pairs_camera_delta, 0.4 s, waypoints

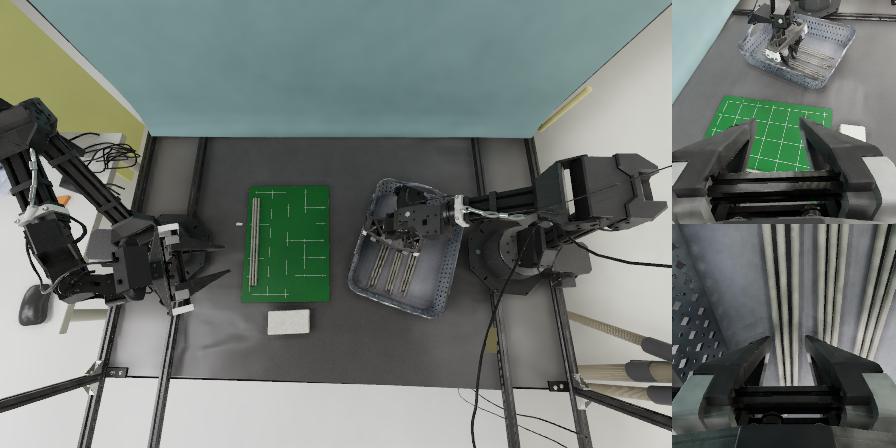R 148 53 805, 3 28 96, 91 38 -14, 32. L -214 67 535, 84 -15 52, 26 95 -15, 39. Camera 809, 0 -27 -96

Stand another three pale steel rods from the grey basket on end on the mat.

R: position x=+0 y=+2 z=+6 rotation rx=+0.0 ry=-0.4 rz=+0.0 grip=+1 | L: position x=+0 y=+0 z=+0 rotation rx=+0.3 ry=-0.1 rz=-0.4 grip=+1
